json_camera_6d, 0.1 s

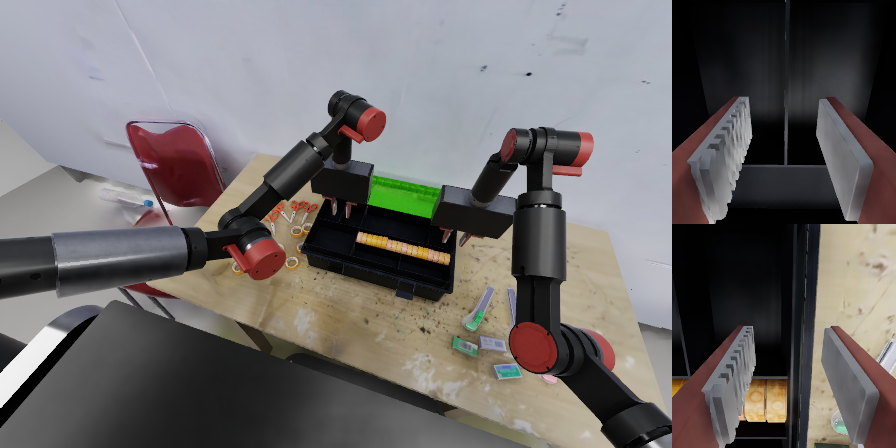R 284 36 655, 6 52 85, 95 23 -21, 32. L 15 -34 724, 2 61 79, 95 23 -20, 30. Base. Head 18 52. Camera 660, -1 -62 -78
{"right": {"position": [0.284, 0.036, 0.655], "rotation": [0.300, -0.823, 0.482, 0.952, 0.226, -0.207], "gripper": 0.032}, "left": {"position": [0.015, -0.034, 0.724], "rotation": [0.306, -0.755, 0.580, 0.952, 0.232, -0.201], "gripper": 0.030}, "base": [0.000, 0.000, 0.000], "head": [0.314, 0.907]}

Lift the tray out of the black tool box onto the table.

{"right": {"position": [0.284, 0.039, 0.657], "rotation": [0.301, -0.822, 0.484, 0.952, 0.227, -0.207], "gripper": 0.030}, "left": {"position": [0.015, -0.032, 0.728], "rotation": [0.306, -0.751, 0.585, 0.952, 0.235, -0.198], "gripper": 0.030}, "base": [0.000, 0.000, 0.000], "head": [0.314, 0.906]}
